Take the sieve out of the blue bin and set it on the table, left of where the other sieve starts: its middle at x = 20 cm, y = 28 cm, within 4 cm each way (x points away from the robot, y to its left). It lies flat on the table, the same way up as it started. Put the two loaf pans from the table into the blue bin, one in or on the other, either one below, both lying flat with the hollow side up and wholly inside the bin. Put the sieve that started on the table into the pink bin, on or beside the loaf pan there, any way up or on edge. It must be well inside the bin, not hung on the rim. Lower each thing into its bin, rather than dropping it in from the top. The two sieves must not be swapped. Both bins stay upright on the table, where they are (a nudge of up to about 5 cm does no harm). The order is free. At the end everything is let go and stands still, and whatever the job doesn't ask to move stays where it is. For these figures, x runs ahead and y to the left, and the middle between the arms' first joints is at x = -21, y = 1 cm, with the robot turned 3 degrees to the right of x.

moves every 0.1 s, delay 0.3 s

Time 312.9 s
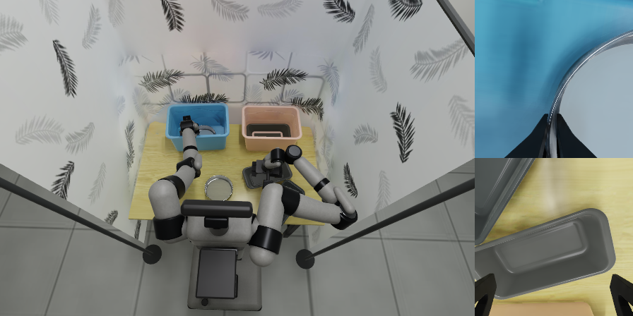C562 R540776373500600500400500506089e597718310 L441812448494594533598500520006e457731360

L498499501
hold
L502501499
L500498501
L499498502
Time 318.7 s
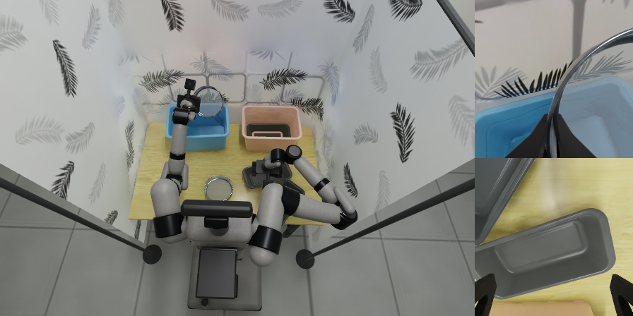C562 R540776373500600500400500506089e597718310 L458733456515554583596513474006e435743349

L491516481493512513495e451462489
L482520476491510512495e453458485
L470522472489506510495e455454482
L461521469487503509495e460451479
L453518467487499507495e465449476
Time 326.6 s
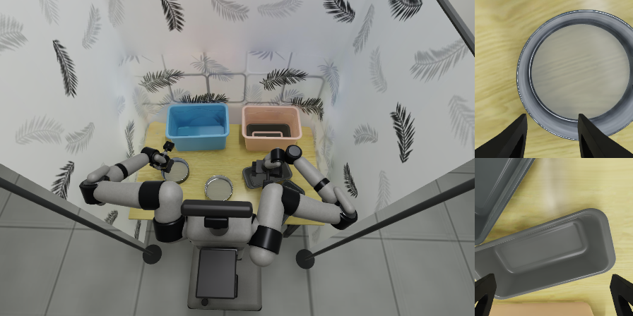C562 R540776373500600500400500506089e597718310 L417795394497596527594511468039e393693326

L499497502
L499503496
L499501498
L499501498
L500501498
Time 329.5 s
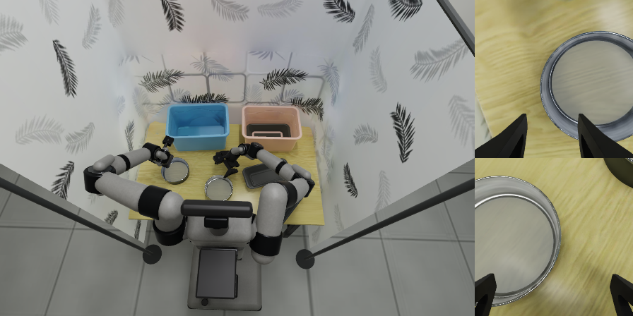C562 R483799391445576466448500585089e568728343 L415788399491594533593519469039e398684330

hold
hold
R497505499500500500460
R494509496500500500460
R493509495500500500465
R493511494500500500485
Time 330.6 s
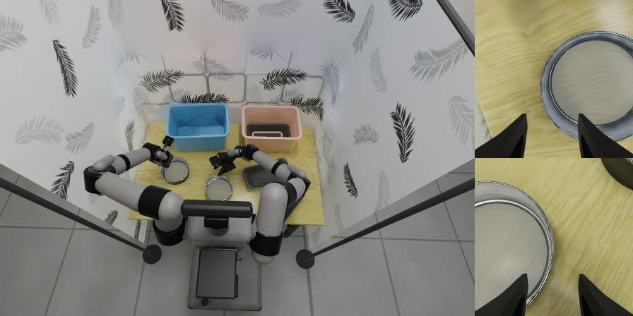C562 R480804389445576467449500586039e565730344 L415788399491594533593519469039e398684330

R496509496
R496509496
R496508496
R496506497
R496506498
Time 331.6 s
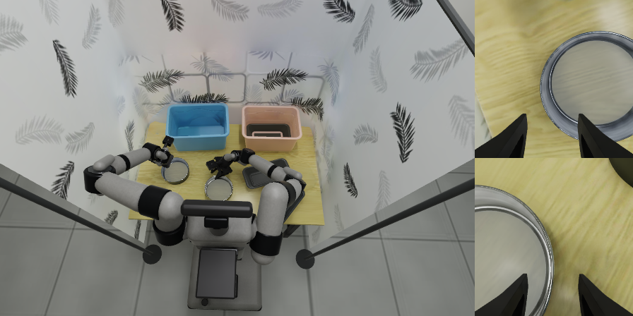C562 R476809387444576467449500586039e561734344 L415788399491594533593519469039e398684330

R497506497
R497506497
R497506497
R497506497
R497505498
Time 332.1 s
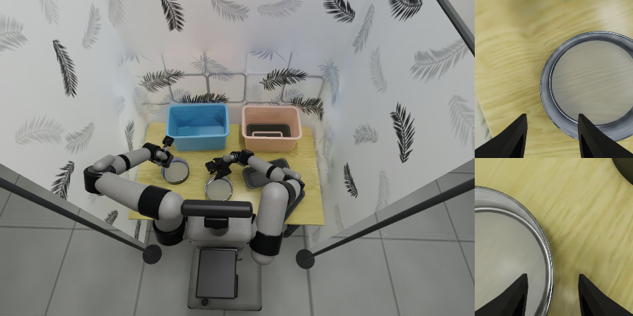C562 R475811386444576467449500586039e560735344 L415788399491594533593519469039e398684330

R497503498500499500460
R499503498500499500460
R500502499501499500475
R501502499500499500493
R500502499500500500493
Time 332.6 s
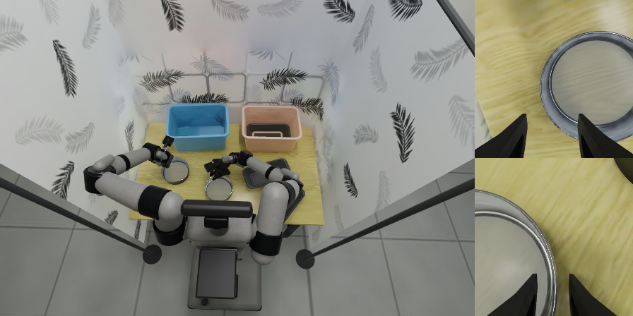C562 R473812386444576467449501586016e559736344 L415788399491594533593519469039e398684330

R501502499500500500493
R501502499
R500502499
hold
R501502499
R501502499
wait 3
R500491500
R501479500
R511466509500505500493
R521457520501509500493
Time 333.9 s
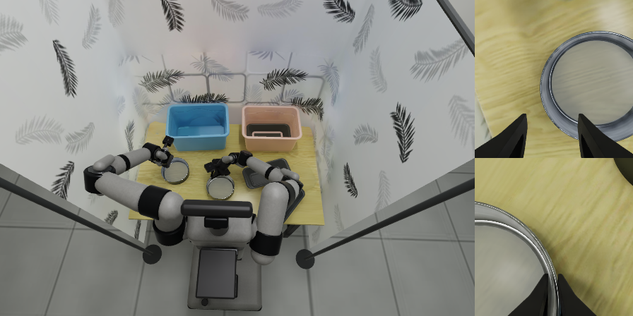C562 R473812386445576467449500586007e561734344 L415788399491594533593519469039e398684330

R532457528501513499493
R536458532501515499493
R536458532501515500493
R535458531501515500493
R534458531501515500493
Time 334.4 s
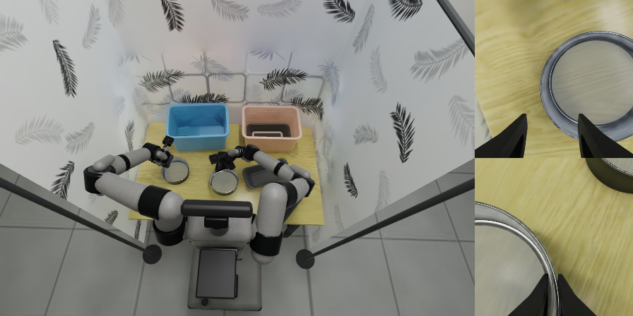C562 R484795393441576475462501593007e570725342 L415788399491594533593519469039e398684330

R533457530501515500493
R533457530501515500493
R534456530501515500493
R520472518501509500493
R507487507
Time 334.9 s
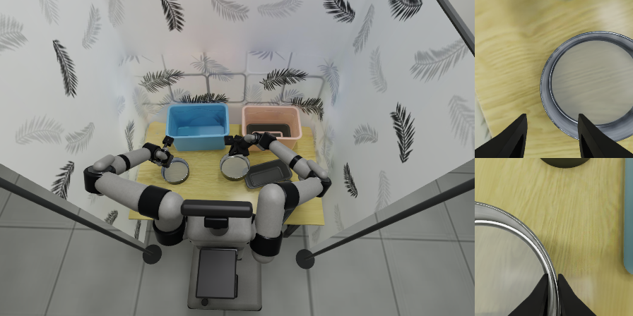C562 R499778405436576489485501599007e579715339 L415788399491594533593519469039e398684330

R497496499
R497498498
R497498498
R497498498
R498499499
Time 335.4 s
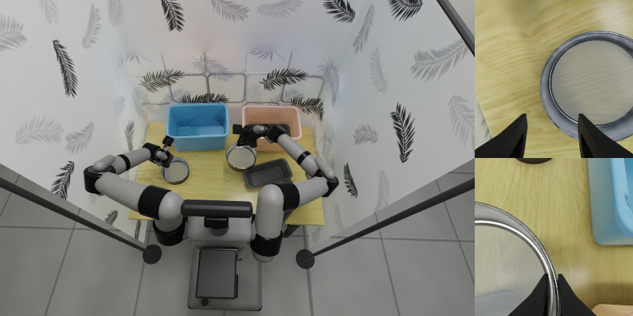C562 R507768412436577498496499600007e583709337 L415788399491594533593519469039e398684330

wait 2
R500498505500502501493e499500501
R505495520502508501493e498501503
R512490541504517502493e496503505
R524485560506526503493e494503507
R534482569507532504493e493504508
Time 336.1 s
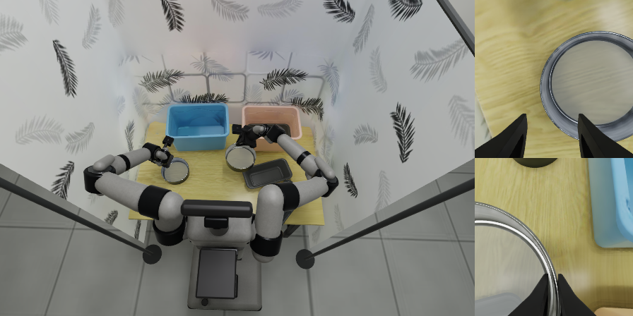C562 R506768413435576500499500600007e582709338 L415788399491594533593519469039e398684330

R544482571506536503493e492505509
R554481568504539503493e490505510
R561486559502540503493e490505510
R566492547500540503493e490505510
R567498533497537503493e490505509
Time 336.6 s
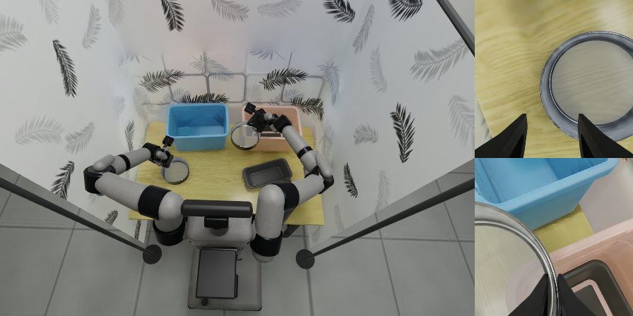C562 R527760446445571543555491583007e579711341 L415788399491594533593519469039e398684330

R561503520495533503493e491505508
R553507510494529502493e491505507
R541510502493523502493e492504506
R529509498494517502493e494503505
R517506498496510501493e496502503
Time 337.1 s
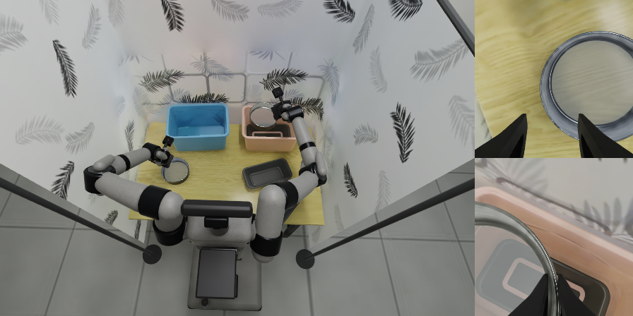C562 R559759460478573565594497535007e575713345 L415788399491594533593519469039e398684330

R506502500499504501493e498501502
R502500501
R503499501
R503499501
R503499501
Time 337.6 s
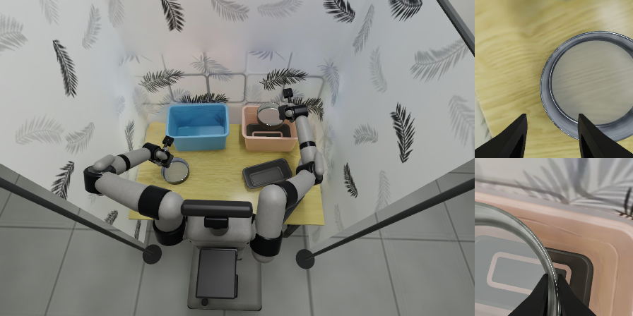C562 R566762459487577562598501520007e573714347 L415788399491594533593519469039e398684330

R503499501
R502499501
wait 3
R501506501
R501512501
R500517499
R498517499
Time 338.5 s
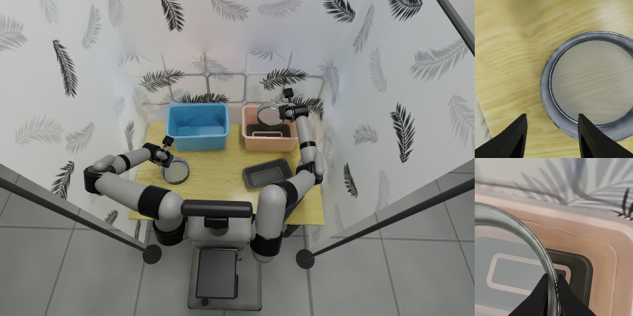C562 R567761460487576563598501519007e573714347 L415788399491594533593519469039e398684330

R498511500
R497511500
R496514500
R496517499
R496520498
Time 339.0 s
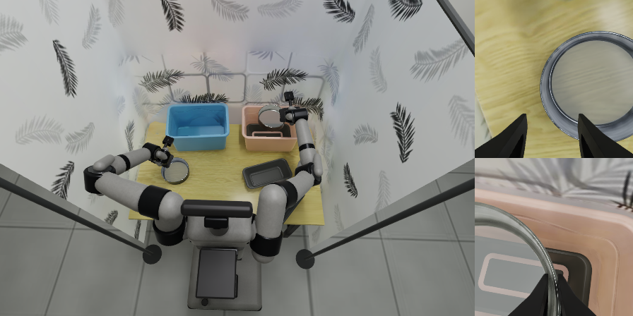C562 R569767460488576564598501518007e572716347 L415788399491594533593519469039e398684330

R496519498
R495517499
R495516499
R495517499
R495518499
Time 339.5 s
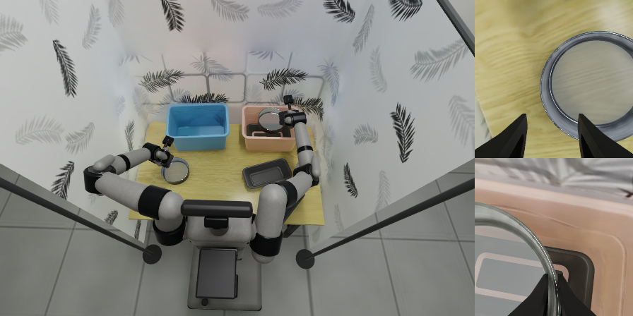C562 R569775460488576564598501517007e571719347 L415788399491594533593519469039e398684330

R495518499
R495518499
R495517499
R495517499
R495515499
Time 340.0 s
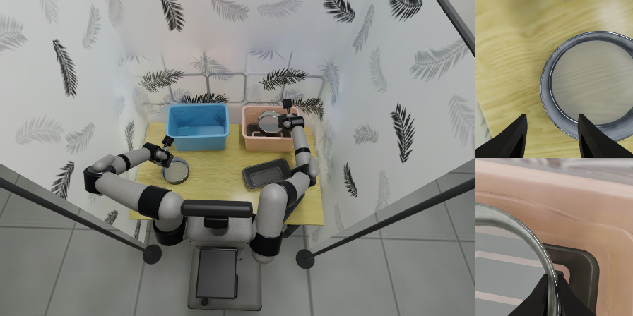C562 R569782460488576564599501517007e569721348 L415788399491594533593519469039e398684330

R495511499
R495509499
R495509500
R496510500
R495510499
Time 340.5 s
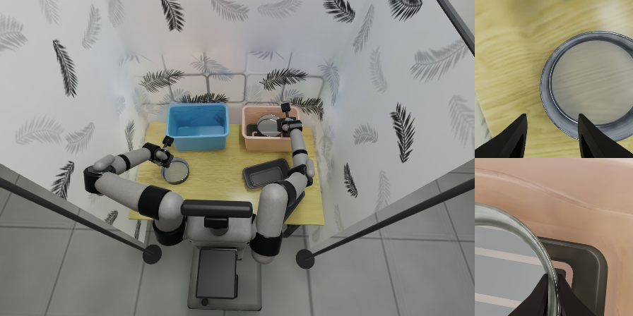C562 R569788459488576564598501518007e567723349 L415788399491594533593519469039e398684330

R496508500
R497507500
R497506500
R497505500
R496505500
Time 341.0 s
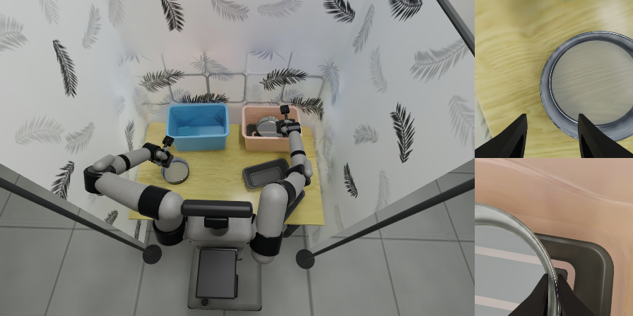C562 R569793459488577563598500518007e565724349 L415788399491594533593519469039e398684330

R496504500
R496504500
R497504501
R497505501
R496505500
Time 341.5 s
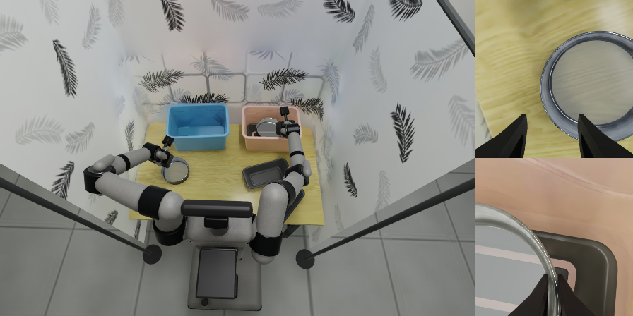C562 R569795459488576563598500518007e564725350 L415788399491594533593519469039e398684330

R495504500
R496504501
R497506500
R497505500
R496502501
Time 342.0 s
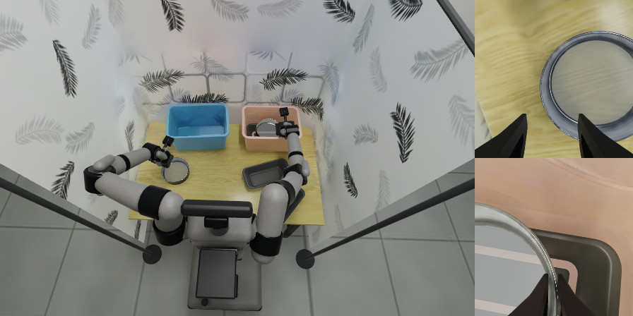C562 R568797459488576563598500518007e563725350 L415788399491594533593519469039e398684330

R496501501
R496501500
R496500499
R497500499
R497500500
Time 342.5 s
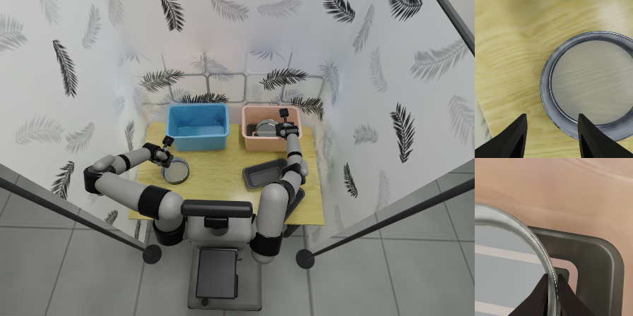C562 R569799459488576563598501518007e561725351 L415788399491594533593519469039e398684330

hold
hold
hold
hold
R500501499499500500525
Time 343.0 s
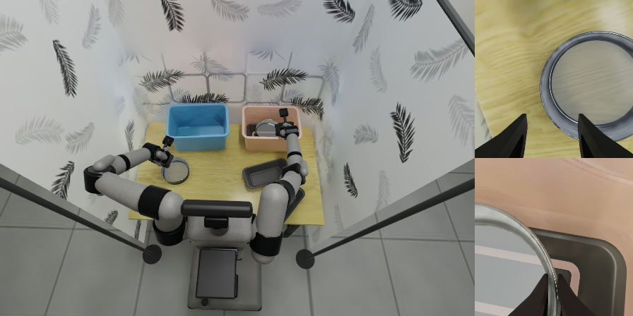C562 R568798460487576564598501518007e561725351 L415788399491594533593519469039e398684330

R500500500500500499525
R500500500500500499520
hold
hold
hold
hold
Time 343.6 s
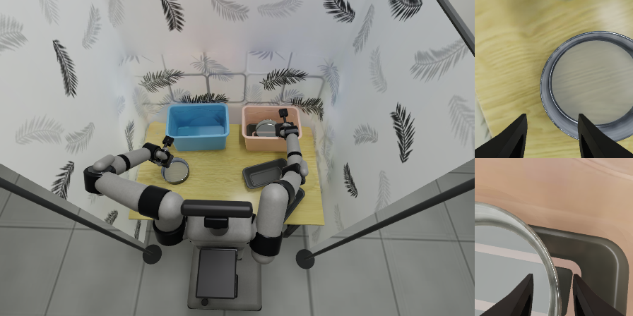C562 R568799459487577563598501519031e562725351 L415788399491594533593519469039e398684330

R501490500
R501479500
R502463502499500501500
R505456501498501500500
R505444502496501499500
R502438502494500499500
R502435494496496498500
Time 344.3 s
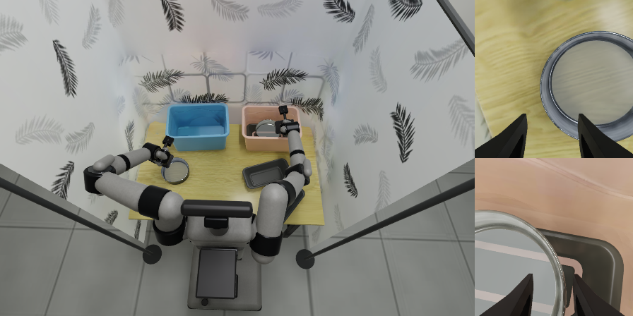C562 R567788458487579560598502519031e566721350 L415788399491594533593519469039e398684330

R500436486499493498500
R504464488500495499500
R508492495
R502506497
R498504498
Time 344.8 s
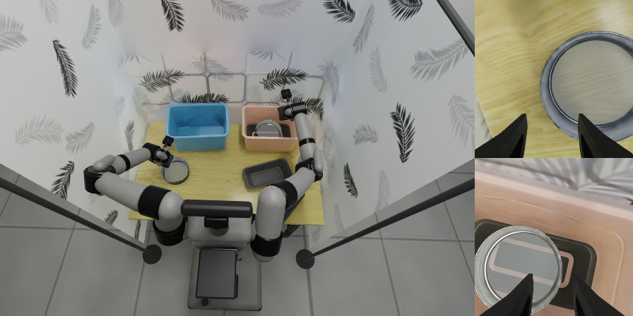C562 R567759456487582556597499525031e572710348 L415788399491594533593519469039e398684330

R498501499
R498500500
hold
hold
hold
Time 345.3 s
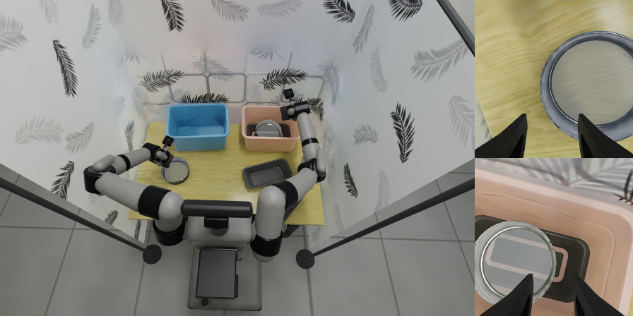C562 R568761455486583555597499525031e574709347 L415788399491594533593519469039e398684330

hold
R502501500500500499500e500500500
R511501500502500495500e503500498
R523502500504499490500e507500494
R538501500505498483500e512499490
R547500499507497478500e515498487
R549498497508494475500e519497483
R550498493508491472500e521496479
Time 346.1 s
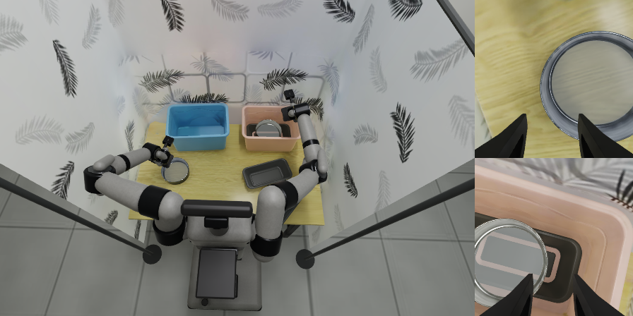C562 R573762455492582557596491527031e576709345 L415788399491594533593519469039e398684330

R550497490508488469500e523495476
R544497486507485468500e523492473
R535499481505482468500e522490471
R525504475503478469500e522488469
R515510468500474470500e520485468
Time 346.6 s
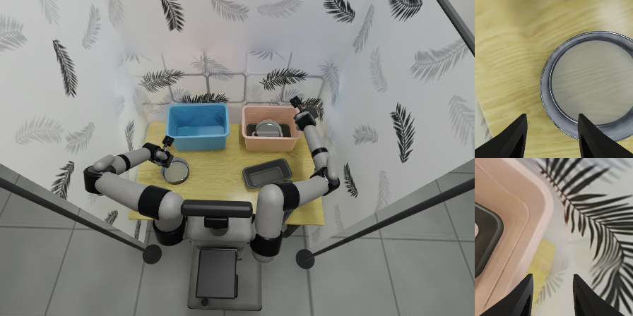C562 R596761451519570569571442540031e585706334 L415788399491594533593519469039e398684330

R506519458497472472500e518482466
R498526449494470475500e515480466
R491532440491469479500e512478467
R488536430488469482500e509476468
R485537421486470485500e506474469
